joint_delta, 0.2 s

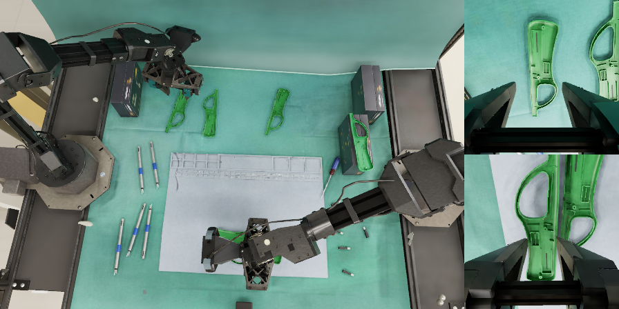R joints 23 33 -7 0 65 23, -188 -26 37, 0 -1 -100, 100 0 0, 31. L joints 43 8 27 0 55 -34, 230 204 64, 1 -1 -100, -24 -97 0, 49. Camera -236 27 890, 33 2 -94, 5 -100 0

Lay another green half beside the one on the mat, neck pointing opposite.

R500496499500498501488 L501501501501501498499
